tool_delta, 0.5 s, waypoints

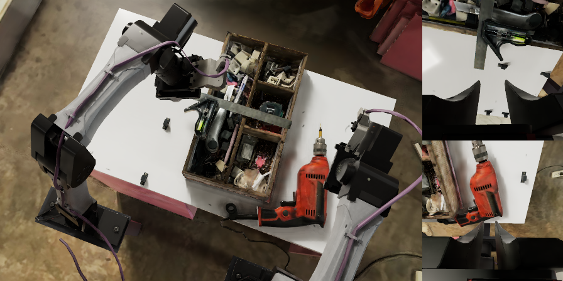R 268 924 127, 10 95 30, 94 1 -34, 18. L -77 948 344, 37 93 -7, -11 -4 -99, 42. Camera 1112, 0 97 23, 100 0 0

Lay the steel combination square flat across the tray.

R500500500500500500499 L495502487503503500501
